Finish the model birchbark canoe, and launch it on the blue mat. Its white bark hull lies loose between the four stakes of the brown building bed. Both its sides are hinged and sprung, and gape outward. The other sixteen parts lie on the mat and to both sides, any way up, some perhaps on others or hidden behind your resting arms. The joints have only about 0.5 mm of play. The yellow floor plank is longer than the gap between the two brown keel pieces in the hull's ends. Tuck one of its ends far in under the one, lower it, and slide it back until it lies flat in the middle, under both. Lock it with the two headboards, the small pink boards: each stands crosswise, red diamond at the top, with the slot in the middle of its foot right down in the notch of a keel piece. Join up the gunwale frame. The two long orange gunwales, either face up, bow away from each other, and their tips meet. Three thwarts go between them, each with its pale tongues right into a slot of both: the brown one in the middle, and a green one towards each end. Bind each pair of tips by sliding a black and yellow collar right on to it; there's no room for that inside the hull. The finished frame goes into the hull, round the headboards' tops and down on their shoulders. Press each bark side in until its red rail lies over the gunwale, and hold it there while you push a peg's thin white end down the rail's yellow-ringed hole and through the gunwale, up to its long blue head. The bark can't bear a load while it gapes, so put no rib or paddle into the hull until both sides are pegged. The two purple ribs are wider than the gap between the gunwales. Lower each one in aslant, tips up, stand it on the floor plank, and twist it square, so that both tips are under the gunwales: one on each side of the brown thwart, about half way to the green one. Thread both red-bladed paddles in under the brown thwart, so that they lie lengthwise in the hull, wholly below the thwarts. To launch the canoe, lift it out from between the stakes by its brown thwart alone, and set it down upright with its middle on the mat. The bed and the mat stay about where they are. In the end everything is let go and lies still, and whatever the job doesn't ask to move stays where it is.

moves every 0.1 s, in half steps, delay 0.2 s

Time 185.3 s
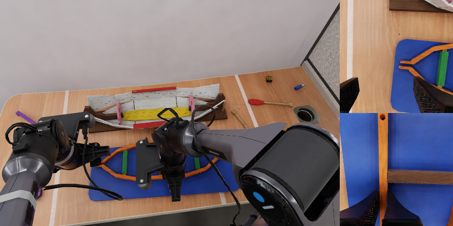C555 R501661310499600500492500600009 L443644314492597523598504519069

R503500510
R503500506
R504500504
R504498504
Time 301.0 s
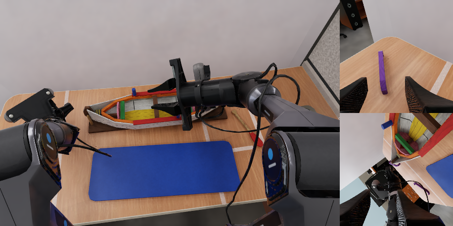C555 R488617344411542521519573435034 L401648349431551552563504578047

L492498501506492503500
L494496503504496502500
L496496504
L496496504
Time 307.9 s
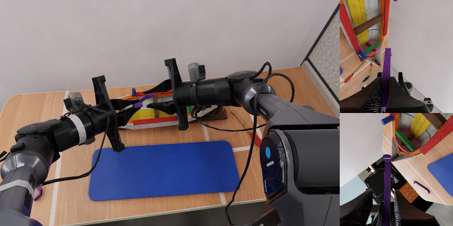C555 R485618344411541518520573435027 L479616339564540566478427565009

R489516511
R497512510
R499512506
R501512506
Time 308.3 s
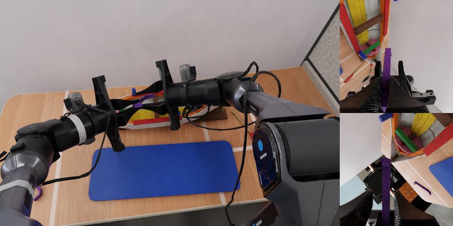C555 R481620345411541517521573435027 L479616339564540566478427565009

R501512506
R501512506500502498472
R502508504500502498472
R502506502500500498487
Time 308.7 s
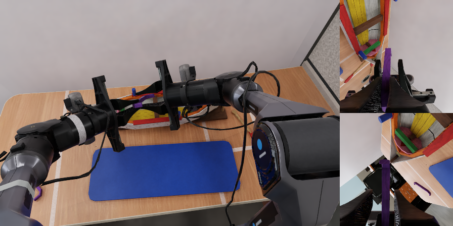C555 R480620346411542517521573435020 L479615339564540566478427565009

R502504502500502500492
R502502502500502500492
R502502502500500500491
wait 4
L500500498498500500520
L500500498498500500520
L500500500500500500514
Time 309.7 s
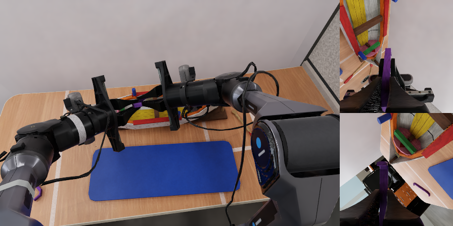C555 R480621346411542517522573435009 L479616339563540566478427565011

R498496498
R498496498
R498496498
R500496498 L491496493
L485492486
R498498498 L485490486
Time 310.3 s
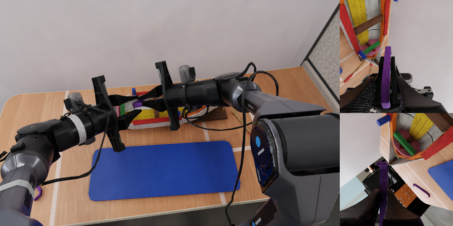C555 R480622346411542518522573435009 L479616339564540566478428566027

R498498496 L485490486
R498498496 L485490486
L485490486
L485490486
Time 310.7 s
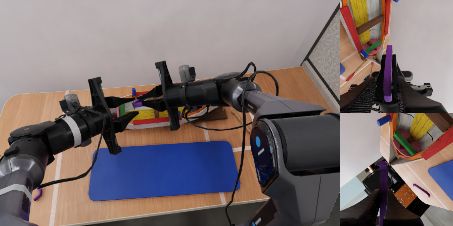C555 R480621346411542518521573435009 L478615337564540565479428566027

L485490488
L485490488
L489492493
L492494497
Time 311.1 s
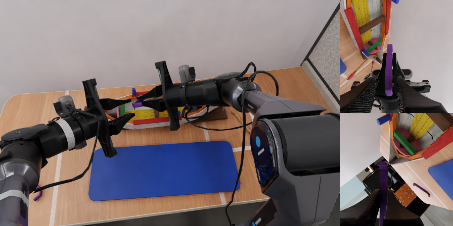C555 R480621346411542517522573435009 L476613335564540565478428566027

L496496502
L496496502
L496496502
L494494501
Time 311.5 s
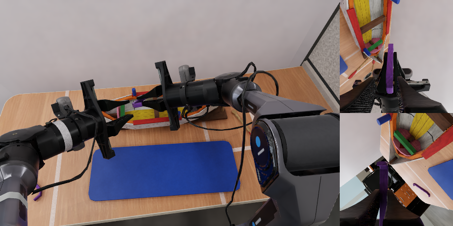C555 R480621346411542517522573435009 L475613334564540565478428566027

L496496502
L496496502
hold
hold
hold
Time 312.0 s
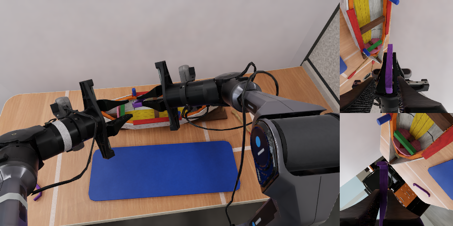C555 R480621346411542517522573435009 L475613334564540566478428565027

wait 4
L469516493507504529515
L435530483514506556515
R511504509516484483491 L410540477519512574507
R522508518533468469491 L400546476518516582500
R528512525548454459491 L396548475514524584500
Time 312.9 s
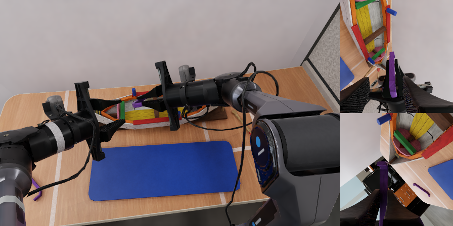C555 R480621346411542517522573435009 L469615333558547566492422562042

R531520527553450455491 L394548473510528583500
R529524527555448457491 L394550473504536581500
R530526525556448459491 L392554473498540576500
R529528527555446455491 L392554473495546572500
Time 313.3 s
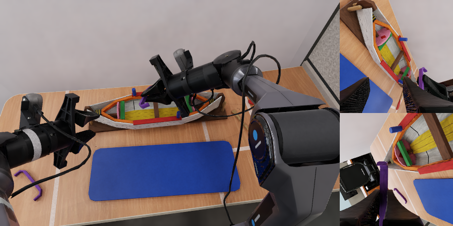C555 R484621349417556509550579464009 L452621328542564564536423553042

R531528529551446453491 L392552471491550569500
R531528531547446448491 L394552471487556565500
R531530531547446448491 L396552471486558563500
R531532531545444448491 L396550471484562557500
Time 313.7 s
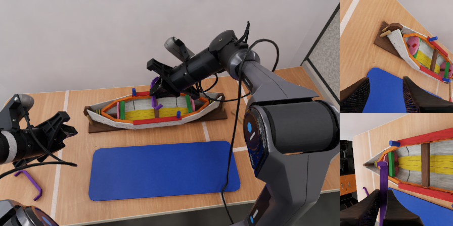C555 R489624354430571506572569506009 L436629323530580552575446539042

R533534533545444448491 L398550472482564555500
R534536538542444446491 L398550474481568550500
R534538540540444444491 L400550474479570546500
R534548542536442443491 L400548472478572542500
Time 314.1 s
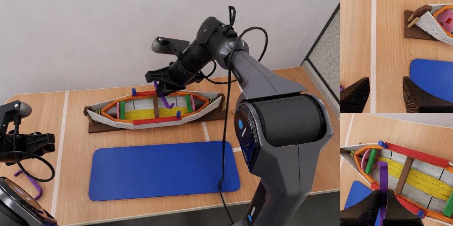C555 R493628357450587506579542545009 L420636318520591536596475511042

R534556544536440443491 L402548472476572540500
R526580541526454456491 L402550472474574536500
R516600536517468468491 L402550474473574533500
R510578525508484481491 L412550475473568525500
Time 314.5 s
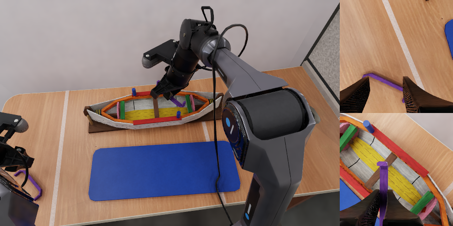C555 R499635360475596509566511574009 L405643313510598518596495472042

R504546519505492490491 L420550478474562519500
R501518514506496497491 L449536487483540512500
R499506514506498499491 L472522495491522507500
R499506514 L488512501498508504500
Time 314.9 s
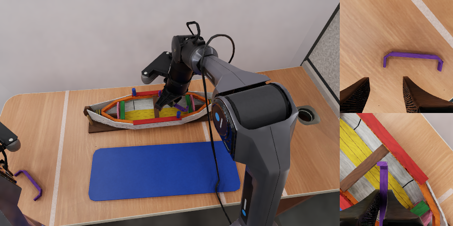C555 R500646362484598509559502581009 L392650309502600502579500439042

R499506512 L492508503
R499504512 L496508504
R499504508 L496508504
R499502506 L496508502
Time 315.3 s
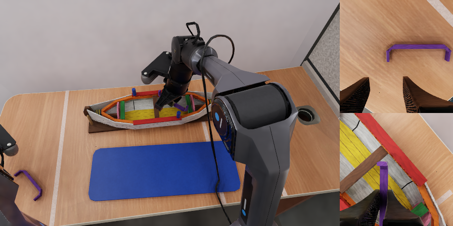C555 R500646363483598510559501581009 L389651309500600500576500435042

L498506500
hold
hold
hold
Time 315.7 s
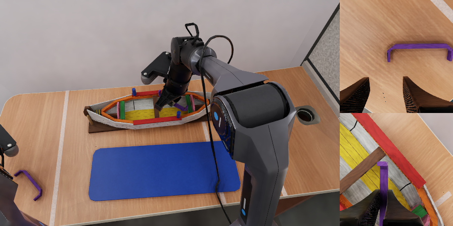C555 R500647364484598511558500581009 L389652309499600500575501434042

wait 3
R500506498
R500512498
R500516500
R500522498
R501524494
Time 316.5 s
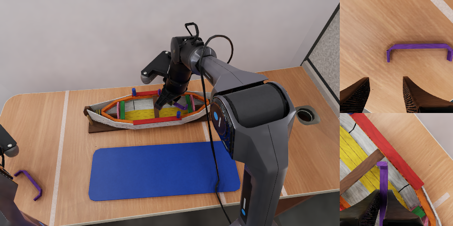C555 R500647364484598512558500581009 L389652309499600500575500434042

R501526494
R501522494
R501522494
R501522494
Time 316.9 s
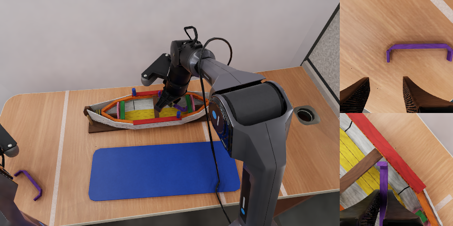C555 R500650365484598512559499581009 L389652309499600500575500434042

R501522494
R501524494
R501524494
R501522494
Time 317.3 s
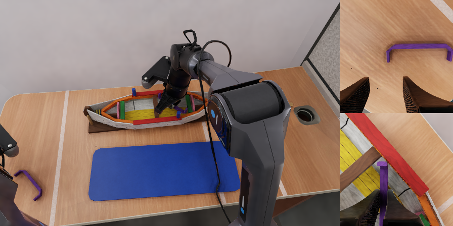C555 R500652365484598512558499581009 L389652309499600500575500434042

R501522494
R501522492
R499524492
R499518492
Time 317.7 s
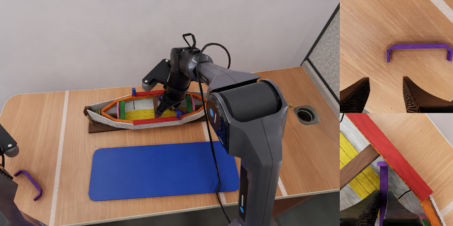C555 R500655365484598513558499581009 L389652309499600500575500434042

R499512494
R499508492
R499506492
R499506492
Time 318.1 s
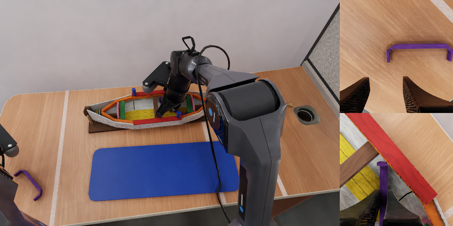C555 R500657365485598513558499581009 L389652309499600500575500434042

R499506492
R499504494
R498502496
hold
hold
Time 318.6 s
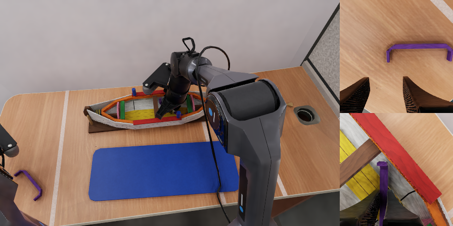C555 R500658364485598512558499581009 L389652309499600500575500434042

hold
R500500500500500500514
R500498500
R500498500500516500500
R502496502500532500491
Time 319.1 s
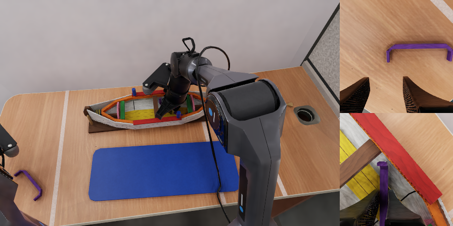C555 R500658364484598512558500581012 L389652309499600500575500434042

R504496504500544500490
R504496502502546500495
R506496501500546500500
R506496501500548500500
